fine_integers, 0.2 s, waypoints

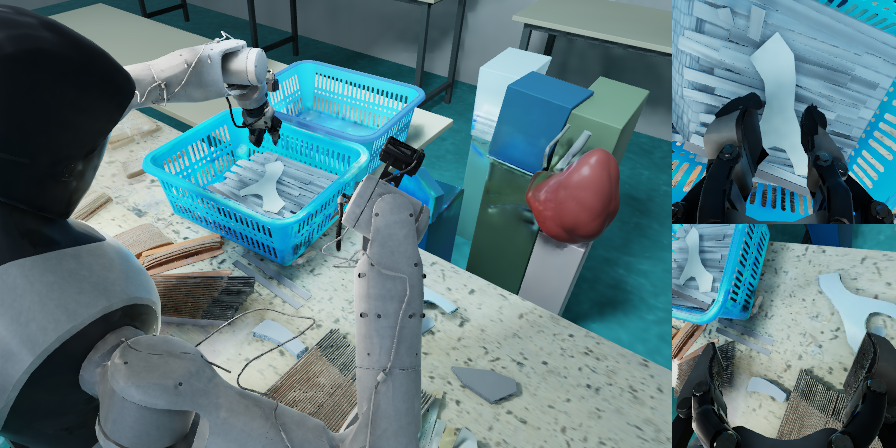R 481 -248 319, 65 46 -60, 32 -89 -34, 104. L 653 213 230, 35 11 -93, 44 -90 6, 29. Camera -126 -639 888, 60 49 -64, 63 -78 0
48085,-24766,31906,-24598,-2234,-10568,10443,65317,21344,23007,-29780,-7051,-5809,2874

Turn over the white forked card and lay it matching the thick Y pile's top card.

48061,-24764,31850,-24585,-2200,-10515,10427,65317,21344,20507,-29811,-7055,-5860,3882
